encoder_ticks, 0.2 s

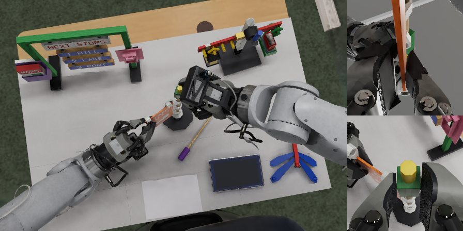R joints -42 -39 36 -117 -28 -7 39, 423 -26 292, 41 76 -51, 88 -48 -1, 18. L joints 37 -51 15 -74 -139 5 -66, 387 54 203, 41 -87 27, 90 43 2, 3. Camera 225 27 1186, 17 -3 -99, -17 -98 0
1573,1609,2453,718,1731,1972,2488,18,2471,1470,2214,1210,465,2105,1294,3

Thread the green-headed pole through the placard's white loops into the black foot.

1567,1608,2449,724,1723,1970,2479,0,2471,1470,2214,1210,465,2105,1294,0
